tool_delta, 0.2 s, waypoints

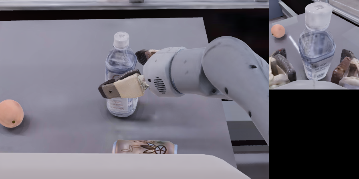R -27 606 662, -73 47 50, 56 0 83, 105. Camera 715, 0 70 71, 100 0 0

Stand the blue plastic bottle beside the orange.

R505500507500500500459
